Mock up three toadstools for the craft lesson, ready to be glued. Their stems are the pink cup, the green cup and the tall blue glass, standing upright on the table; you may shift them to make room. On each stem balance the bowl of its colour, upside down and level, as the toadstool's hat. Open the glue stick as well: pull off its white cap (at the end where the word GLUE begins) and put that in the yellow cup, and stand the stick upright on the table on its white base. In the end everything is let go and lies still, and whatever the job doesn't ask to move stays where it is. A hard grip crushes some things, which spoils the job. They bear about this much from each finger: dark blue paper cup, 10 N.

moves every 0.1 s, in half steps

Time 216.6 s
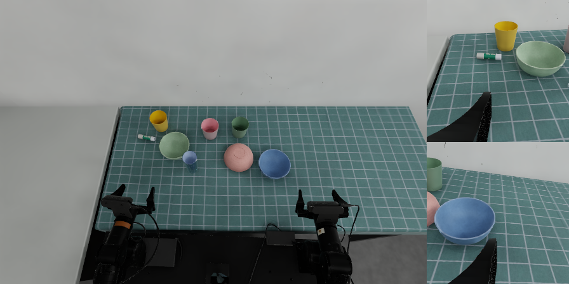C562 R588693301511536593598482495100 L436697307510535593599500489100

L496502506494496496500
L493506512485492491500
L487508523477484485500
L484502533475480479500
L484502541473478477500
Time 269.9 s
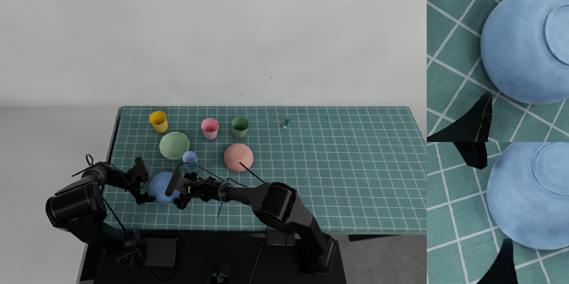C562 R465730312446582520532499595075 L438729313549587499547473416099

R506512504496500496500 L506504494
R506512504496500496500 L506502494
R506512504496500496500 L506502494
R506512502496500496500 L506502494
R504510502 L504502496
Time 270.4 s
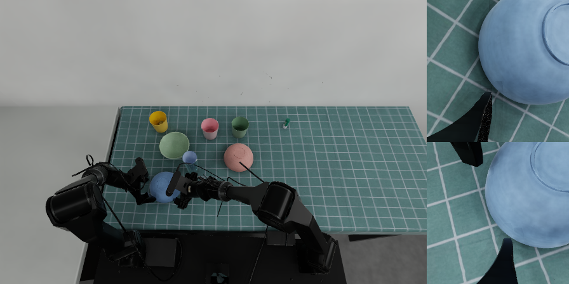C562 R466731313447583519532499595075 L438729313550587499547472416099

R502504500 L502500496
hold
hold
hold
hold
hold
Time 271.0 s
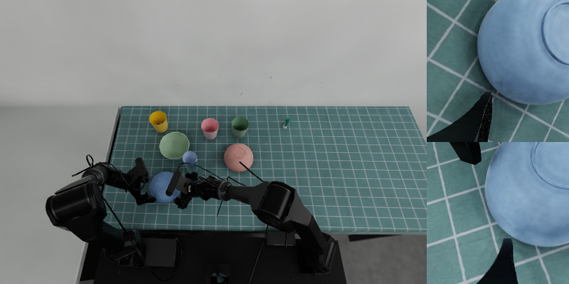C562 R466731313447583518532500595075 L438729312550587499546472416099

R498506502 L504504498
R496510502 L506508498
R492518502 L508516498
R490522505 L506522500
R488514507502502502500 L508518498500500502500
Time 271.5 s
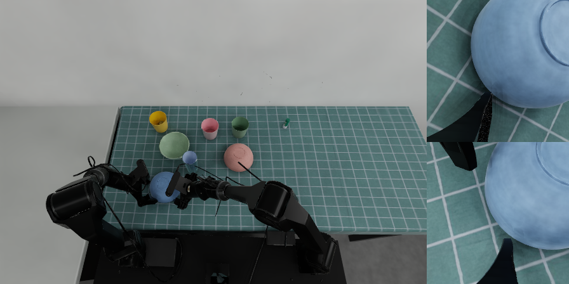C562 R465734313448584517532501595075 L440731311551586498546470417099

R487504511504502504500 L510510495498502500500
R483496513506504508500 L514506491498502498500
R479494515509504510500 L515504489496504496500
R477494517511502509500 L521504485494506494500
R477494517511502509500 L525502479494506492500
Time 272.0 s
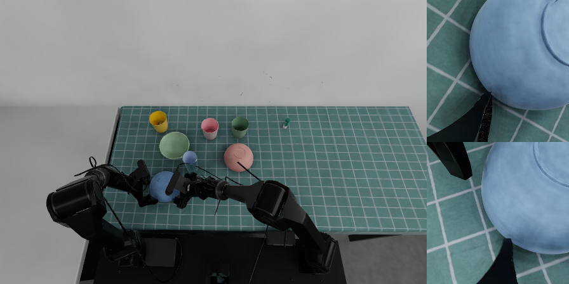C562 R464735314447583518533501594075 L440732311551586498547471417099

R475494519511502509500 L529502474491508490500
R473492519513502511500 L534500470489510489500
R473492519513502509500 L536500468489512487500
R475492517513502509500 L536498468489512487500
R477492515510502507500 L538498466489512487500
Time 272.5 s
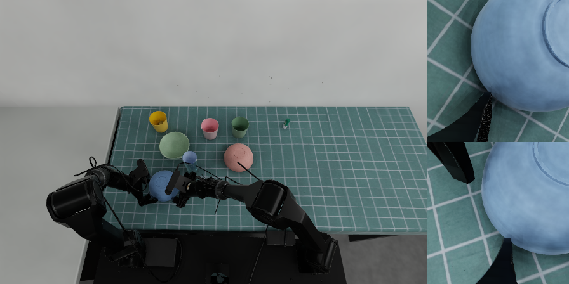C562 R463735315445581519533501594076 L439733313550587500549472417100

R479492515510502507500 L538498464487512487500
R479492513510502507500 L538498464487514485500
R479492513510502505500 L538498464487514485500
R481492513510502505500 L540496462487514485500
R481492513510502505500 L540496462487514485500
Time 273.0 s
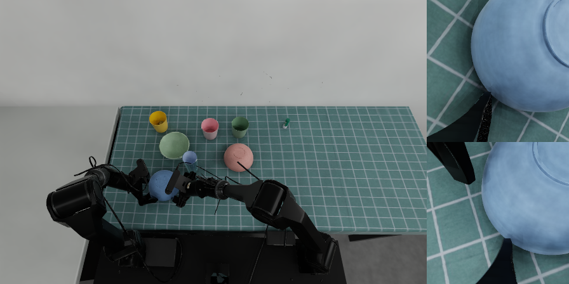C562 R463735315444581519533501594076 L439733313549587501549473417100

R481492511510502505500 L540496462487514485500
R481480511510502505500 L540492462487514485500
R479468513510502507500 L540486462487514485500
R479452511510502507500 L540480462487514485500
R479434511511502509500 L540472464487512485500
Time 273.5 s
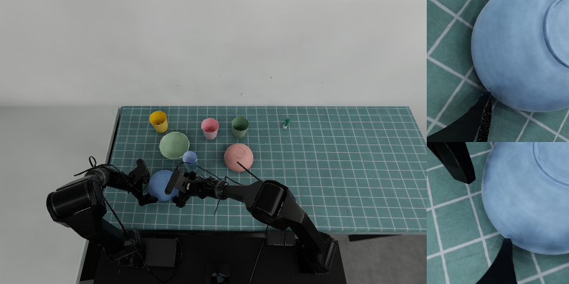C562 R463735315446582519533500594076 L439732313550587500549472418100

R479410511511502509500 L540452464489514487500
R477388511511502513500 L536434466491514488500
R492372504509500516500 L550418459491512490500
R508366500509498516500 L564408453491510490500
R530374490511498513500 L581412444493508490500
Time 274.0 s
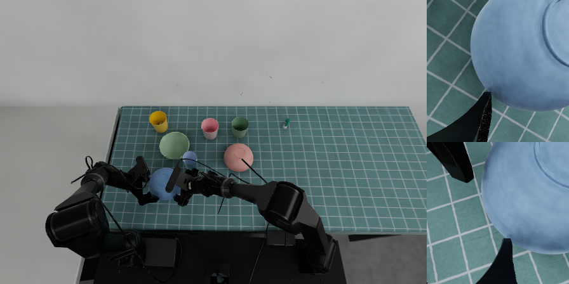C562 R468722313447583517532501595076 L444719310551586501550472418100

R543384484511498513500 L593418439493508490500
R549400483511498513500 L597432439494508492500
R551412481511496511500 L595442439492508492500
R533428488511498511500 L577458448492508492500
R534432490511498511500 L576458452494506492500
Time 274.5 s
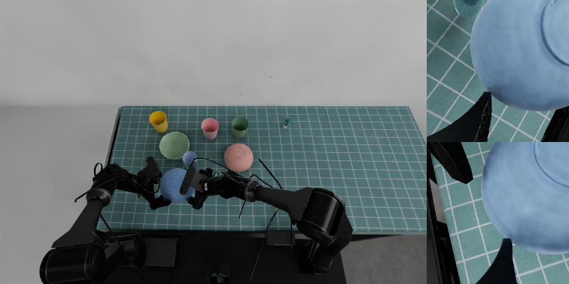C562 R482710308448584516530500595076 L458708304551586503550473418100

R540432492511498511500 L580456456496504494500
R534438496511498511500 L572460462498504494500
R538436504511498513500 L577456474500504494500
R545432512511500513500 L581450486502502494500
R535436514511500513500 L574454492504502494500
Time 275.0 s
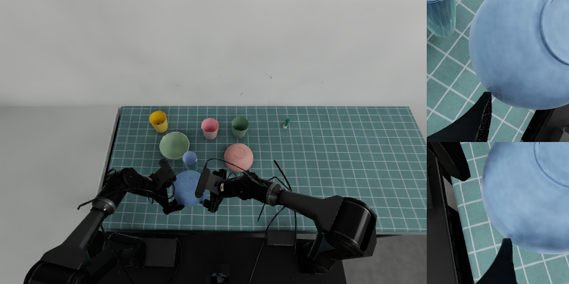C562 R495703304448584514526500596076 L470701300551586502551472419100

R526436539511500511500 L563452517506500494500
R523438563511500511500 L558450541508500494500
R513444559511500511500 L548458541508500494500
R492454571509500512500 L529468555506502494500
R474462583507500510500 L509480564504502494500
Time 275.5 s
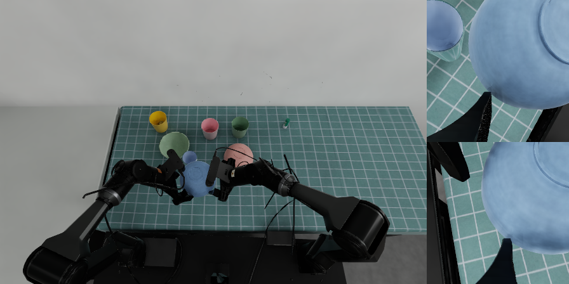C562 R501697313447584513524499597076 L476696308551586505553473420100

R468470576507500510500 L503484560504504496500
R464480574506500508500 L499486558504504494500
R462488570504502508500 L497488554504506494500
R461490566504502506500 L495490552504506494500
R469488548504502506500 L504488534504506494500
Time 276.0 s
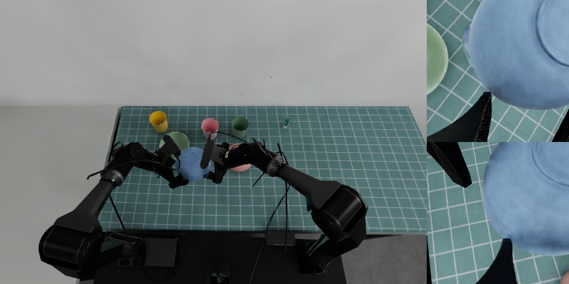C562 R496696325446583513522499598076 L472697320550586507555475420100

R472492540504502508500 L507492526502506492500
R474496535504500508500 L507496522502506492500
R474496535504500506500 L507496522502506492500
R474494531504502506500 L509494518504506494500
R475492527504502506500 L513492515504506494500
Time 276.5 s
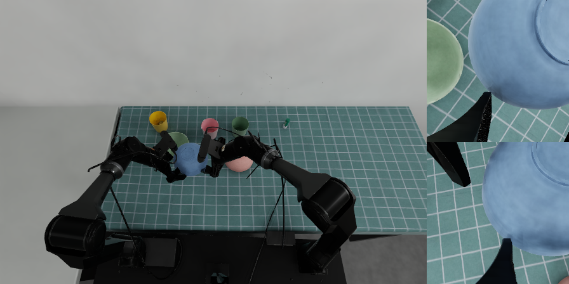C562 R493698331445583512521499598076 L469698325551586507555474420100

R477494525504502506500 L513492513504506494500
R479492525504502508500 L515492513504506494500
R477492525504502508500 L515492513504506494500
R479492523504504508500 L515490513504504494500
R481488519504504506500 L517488509504504494500
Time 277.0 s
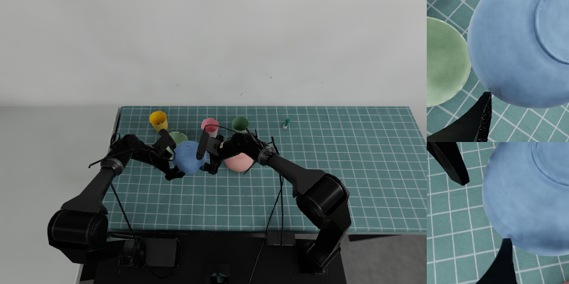C562 R492700334445583512519499598076 L468700328551586507555474420100

R483486513504504506500 L518486505504506494500
R485486511504504506500 L520486503504506494500
R485486511504506506500 L522486501504506494500
R487486511504506506500 L520486501504506494500
R487488511504504506500 L520486499504506494500
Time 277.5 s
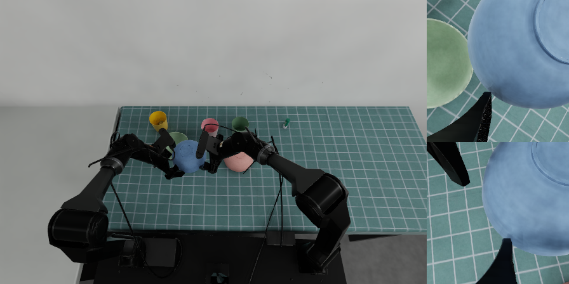C562 R491699335445582512520499598076 L467700329551586508555475420100

R488490509504504506500 L520488497502506496500
R488490509504504506500 L520488497502506496500
R488490509504504506500 L520488497502506494500
R488490509504504506500 L520488497502506494500
R488490509504504506500 L520488497502506496500
R490502509504504504500 L522500495502506496500
R490514509504504504500 L524512495502506496500
R490530509502502504500 L524526495500506496500
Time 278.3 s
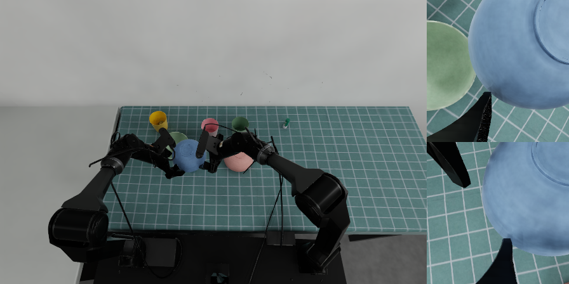C562 R491701336444582513521499598076 L467701330551586509555476420100

R492538506 L524534491498506494500
R492536504 L523534489498506494500
R492522502 L523520489500508494500
R490516503504502504500 L521514489500508496500
R490514503 L521512487500508496500
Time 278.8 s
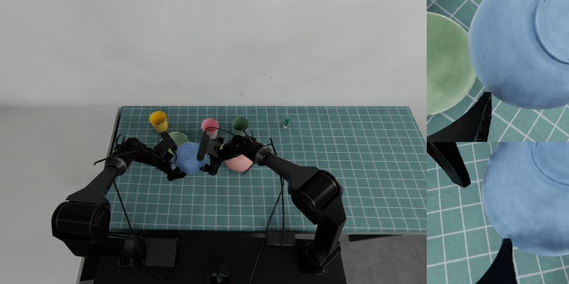C562 R492707336444582513520499598076 L468707330551585509555476420100

R490516503 L521514487500508496500
R490516501 L521514485498508496500
R492516500 L523514485498508496500
R492516500 L523514485498508494500
R492512500 L523512485498508494500
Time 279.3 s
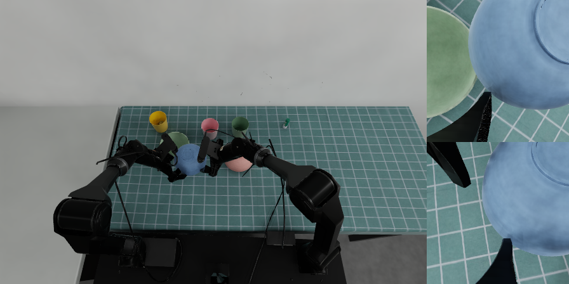C562 R492711336444582513520499598076 L468711330551585510555476420100

R492506500 L523504485498508496500
R490500501 L521498485498508496500
R490498501 L521496485498508496500
R490498499 L521496483498508496500
R490498499 L521496483498508496500
R490498499 L521496483496508496500
R490496499 L521496483496510496500
R490496499 L521496483498510496500
R494504496 L525504481498508496500
R498512494 L529512478498508496500
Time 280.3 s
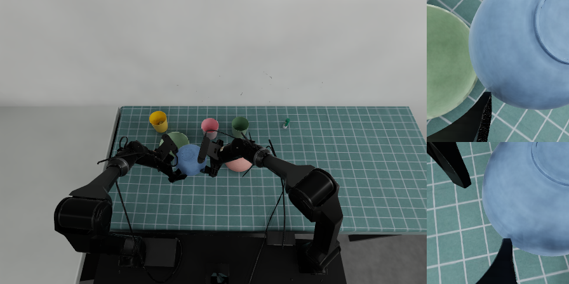C562 R492712336444582513521499598076 L468712330551585510556476420100

R500512494 L523510483498506496500
R500508496500500500500 L515506489498506498500
R500502498 L508502496500504498500
R500502500 L502500498500502500500
hold
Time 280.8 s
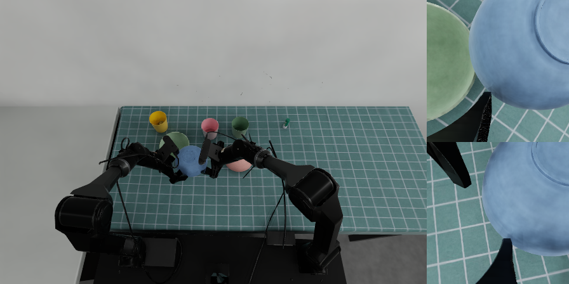C562 R492713336444582513521499598076 L468713330551585510556476420100

R506500498 L498500498
R512500495 L492498500
R516500493 L486498501
R522500493 L482496503
R522498493 L484498505
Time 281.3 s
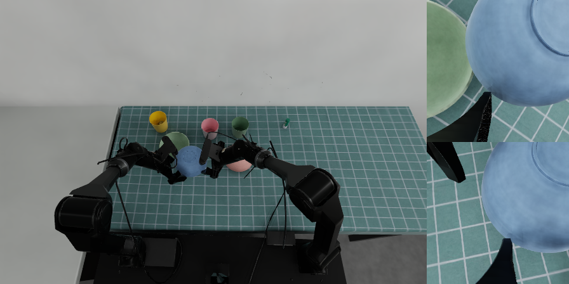C562 R493713336443581513521499598076 L467713329552585508554475420100

R518498493 L488498509
R514500491 L492498508
R512502491 L493498510
R512502491 L493498510
R508502494 L493498510
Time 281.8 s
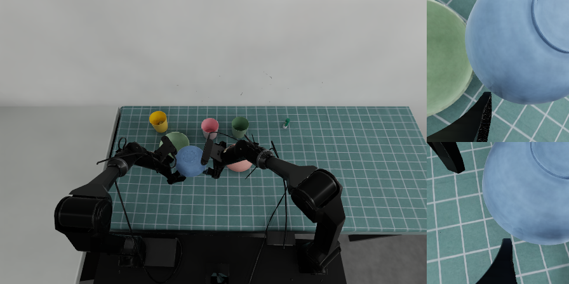C562 R494713335443581513521498598076 L467713329552585508554474420100

R504500496 L494498508
R502500496 L494500506
L496500504
L496502502
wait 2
R504486498 L496488502
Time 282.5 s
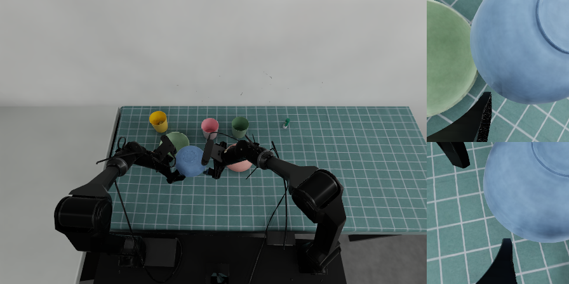C562 R495713335443581514521498598076 L466713330552585509554475420100

R510472497 L492474502502498500500
R527456515496512498500 L492468494506494500500
R540448532492526496500 L493468484510490497500
R538454538490528497500 L495476480510490497500
R543464550492532494511 L495488476508488496500
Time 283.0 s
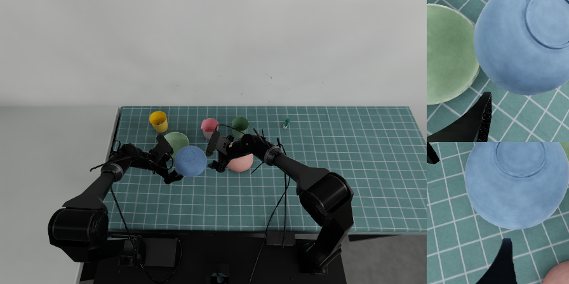C562 R501705340447583517531500595078 L464708328551585515557480420100

R547474558492532492511 L497492476506488494500
R545480558494530492507 L499496476506488492500
R547488564494532492511 L501498476504490492500
R550496567494532492510 L501500476506490492500
R549504563494530492505 L501500478506490494500
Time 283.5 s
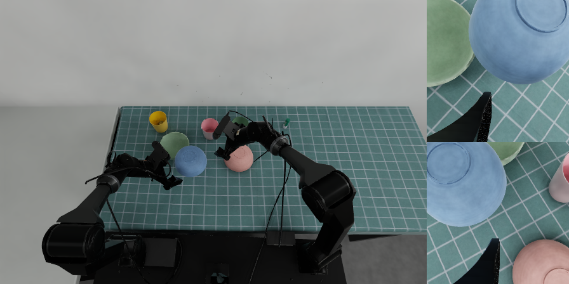C562 R511700352455586525550501586095 L464708323553582521562479425100

R552510565494532492505 L501500478506490494500
R552514567496534494500 L501502478504490494500
R548516566496532494500 L501502478504490494500
R550520567496534496500 L501502478504490494500
R548524568498532496500 L501502480504492494500
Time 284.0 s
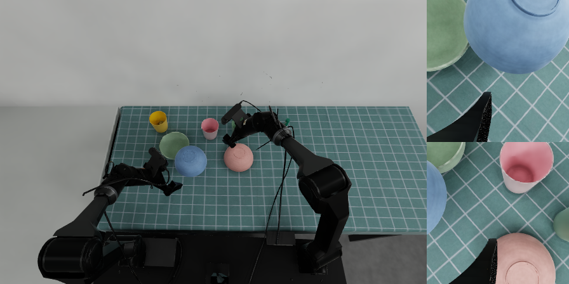C562 R521702365465588532568500573099 L463709319554580526566479428100

R545526564498532498500 L501502482504492496500
R531520546498522498500 L501502488504494496500
R524520541500518500500 L501502490502494496500
R518518537502516500500 L502500492502496496500
R518520537502516502500 L502500492
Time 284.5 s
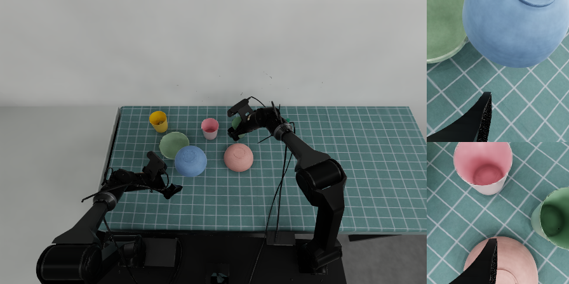C562 R527705372471589535577500564099 L463709317554579529568479430100

R516518537502516502500 L502500492502496498500
R514514535504514502500 L502500492
R512512531504512502500 L502500492
R509510528504510502500 L504500492502496498500
R507510528504510502500 L504500494
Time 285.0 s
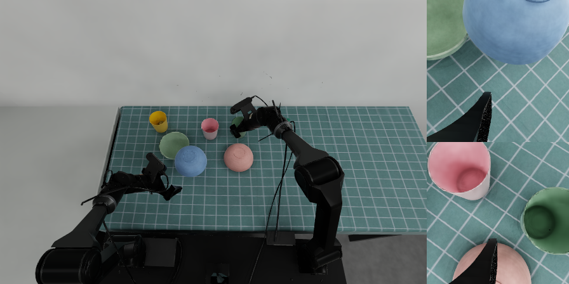C562 R530708376473589537582501557099 L463710316554579530569479431100

R507510528504510502500 L504500494
R507510526504508500500 L504500494500496496500
R505508522502506500500 L504498494
R501504518 L504498494
R499504514 L504498496
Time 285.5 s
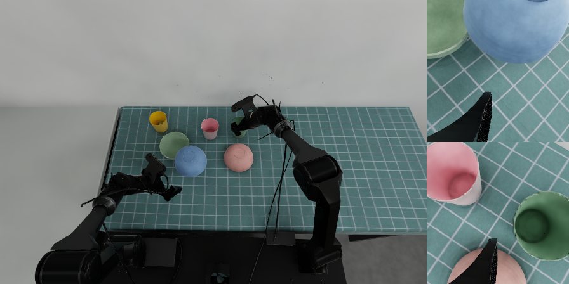C562 R531709379474589539584500555099 L463710316554578531570479432100

R501504510 L504500498
R500506508
R500506508
R500506506
R500502504
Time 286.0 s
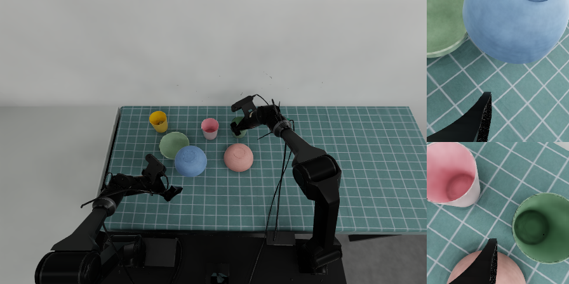C562 R531709379475589539584500554099 L463710316554578532571478433100

hold
hold
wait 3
R496508506
R495516510
R493524514
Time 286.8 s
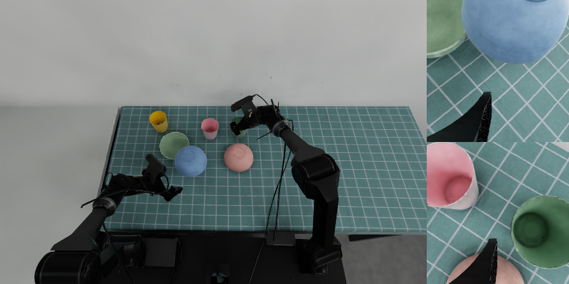C562 R531711381475588539584500554099 L463710316554578532570478432100

R491528515
R491524513
R490514509
R490510507
R490510505
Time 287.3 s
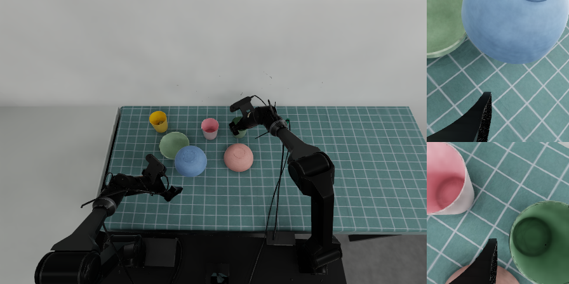C562 R531715383475589539585500553099 L463710316554578532570478432100

R490514505
R488516505
R488516505
R488510503
R490504501502498502474
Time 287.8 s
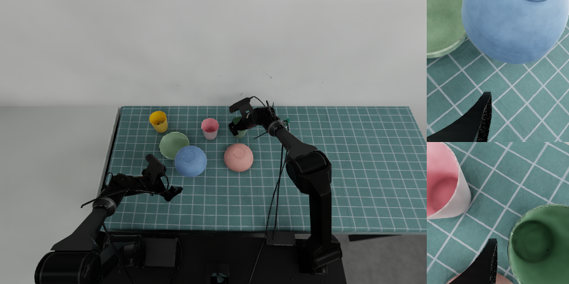C562 R530718385475589539585500553094 L463710316554578532570478432100

R490500499502498502474
R490500497502498500485
R492502494
R492502492
R494502494
R494500496500498500506
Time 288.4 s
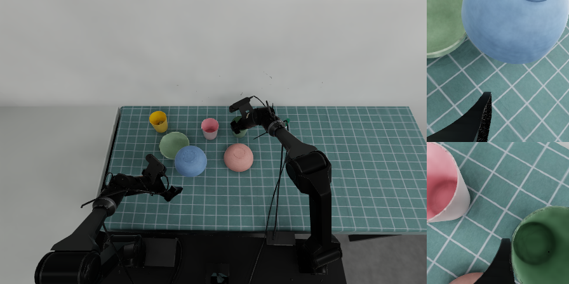C562 R530718385475588541585499553078 L463710316554578532570478432100

R496500496
R498500496
R498500496
R498500496
R498500496
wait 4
R502492498
R504484498
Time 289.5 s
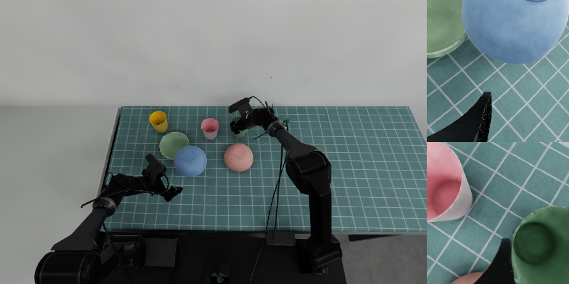C562 R529718385475588540585499553078 L463710316554578532570478432100

R520468499
R536454500500496500500
R560458503500492500500
R577470508502490500500
R577484508500492500500
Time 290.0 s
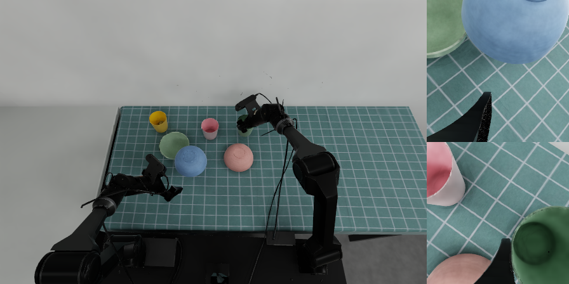C562 R537713384474588538581499558078 L463710316554578532570478432100

R562498507500494500500
R546506504500494502500
R534508504
R528504506
R523500511
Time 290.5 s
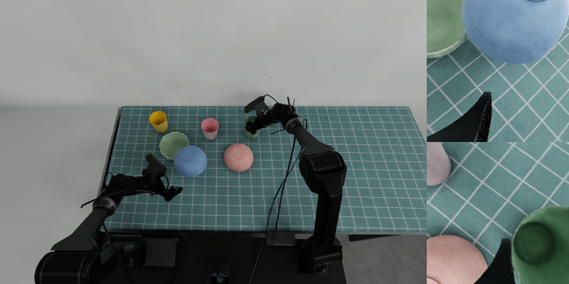C562 R545716383472589536579500562078 L463710316554578532570478432100

R519502511
R515506511
R513510513
R513512513
R513514513
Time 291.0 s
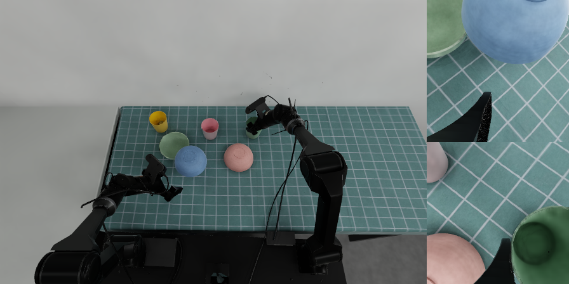C562 R546717384471589536578500562078 L463710316554578532570478432100

R513512511502502500508
R513506511
R513504511
R511504511
R513504511
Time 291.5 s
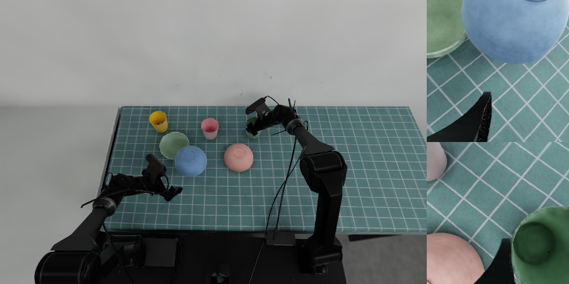C562 R546718384471589536578500563078 L463710316554578532570478432100

R513504511502504502523
R511504511502504502523
R506502508502504502513
R500496504
R496494502
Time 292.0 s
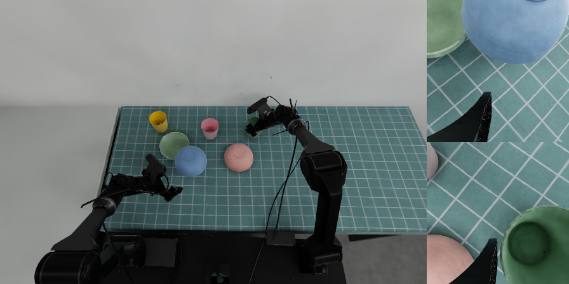C562 R548719385472588537579500561099 L463710316554578532570478432100

R498496500
R498496500
R498496500
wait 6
R504486494
R507474488
R515460473500494500500 L507484516506504504500
R520456461498492500500 L516468531510510505500
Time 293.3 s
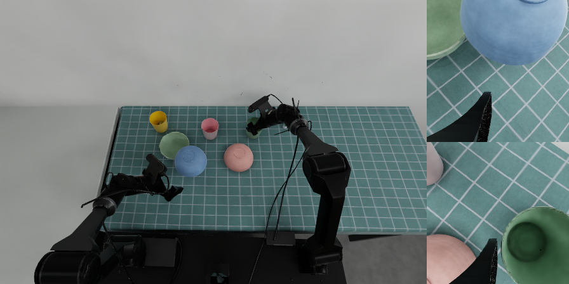C562 R548714384471587539579499561099 L464709316554578532570479431100

R523470449496486500500 L525454551515514509500
R521484445494482498500 L531448560515518513500
R519494443494480498500 L533450564515520515500
R512500457494484498500 L522468545511514511500
R510506453496484498491 L528476545509516510500
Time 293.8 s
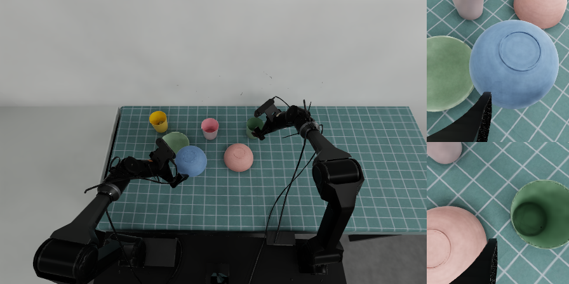C562 R552710376467587536573499569098 L470699327553578533562491422100

R507512446498482498491 L537478550507518512500
R509516437498478498495 L547472562507522514500
R505522440500476498489 L557482561501524512500
R503526442502478498490 L563496555495524512500
R501528442502478498494 L567506548489524513500
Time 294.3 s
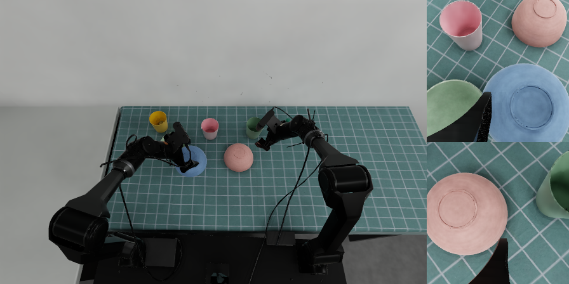C562 R552713363463588530562499578082 L482696339552581527550497413100

R497530446502480498494 L566520541485520511500
R493532450502480500495 L566532537482518509500
R491534452502482500500 L566540531480514509500
R488534457502482500500 L563548525478512507500
R484534461502484500500 L563554517476508505500
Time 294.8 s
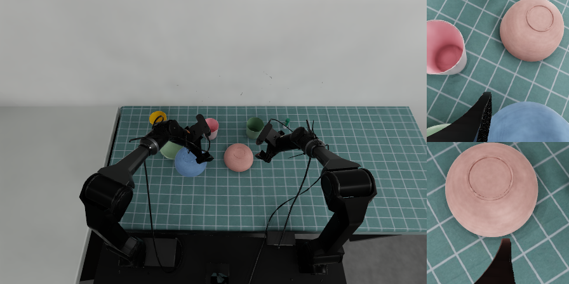C562 R551719354460588527552498585077 L496703347550586511540488409100

R482534463500484500500 L561558513474506505500
R478536467500486502500 L558560507474504503500
R476538467498486502500 L556564503474502501500
R476540471498486502500 L550560501476502501500
R483536477496490500500 L538542500482500501500
